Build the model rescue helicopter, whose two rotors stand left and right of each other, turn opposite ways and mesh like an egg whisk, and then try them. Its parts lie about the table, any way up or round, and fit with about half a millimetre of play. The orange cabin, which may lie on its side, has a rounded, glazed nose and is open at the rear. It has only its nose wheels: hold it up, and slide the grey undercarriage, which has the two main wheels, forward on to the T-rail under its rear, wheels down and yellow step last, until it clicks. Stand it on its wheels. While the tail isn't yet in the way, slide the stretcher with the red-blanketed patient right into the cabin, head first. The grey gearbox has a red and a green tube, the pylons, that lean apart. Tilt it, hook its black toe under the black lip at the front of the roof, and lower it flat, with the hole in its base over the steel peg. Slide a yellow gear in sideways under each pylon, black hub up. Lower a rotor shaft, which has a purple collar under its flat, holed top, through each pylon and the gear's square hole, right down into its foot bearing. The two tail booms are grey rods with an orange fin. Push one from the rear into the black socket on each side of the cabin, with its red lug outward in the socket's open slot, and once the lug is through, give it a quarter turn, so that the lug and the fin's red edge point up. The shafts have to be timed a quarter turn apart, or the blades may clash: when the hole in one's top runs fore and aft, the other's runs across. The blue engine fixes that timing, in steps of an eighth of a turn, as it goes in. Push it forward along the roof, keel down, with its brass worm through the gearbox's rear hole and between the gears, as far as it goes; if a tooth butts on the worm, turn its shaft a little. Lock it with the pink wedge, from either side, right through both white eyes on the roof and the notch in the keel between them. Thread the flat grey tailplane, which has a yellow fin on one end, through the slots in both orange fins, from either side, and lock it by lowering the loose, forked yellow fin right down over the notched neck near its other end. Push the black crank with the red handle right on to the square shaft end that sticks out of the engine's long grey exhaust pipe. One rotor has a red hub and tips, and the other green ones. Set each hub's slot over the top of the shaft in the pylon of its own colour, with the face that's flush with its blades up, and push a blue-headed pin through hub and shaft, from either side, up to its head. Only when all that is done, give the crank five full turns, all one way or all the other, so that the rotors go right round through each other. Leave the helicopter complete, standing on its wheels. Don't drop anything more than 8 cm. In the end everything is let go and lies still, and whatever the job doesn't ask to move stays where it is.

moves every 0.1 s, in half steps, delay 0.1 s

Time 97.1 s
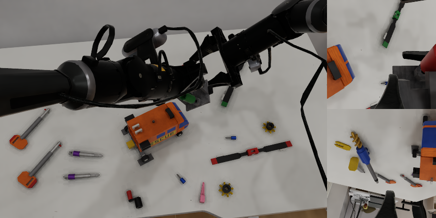C559 R519640356428569495523517404068 L515625336548578541584446505057

L507536432463518530490
L486546444464508536490
L471552453468504541490
L457550467473496545490
L448546478479492548490
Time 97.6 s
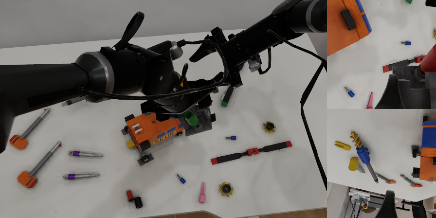C559 R519640356428569495523517404068 L513631327532592521593465511057

L443538492487486549490
L438534500493482550490
L437528509499480548490
L436522517503478549490
L439516526507476547490
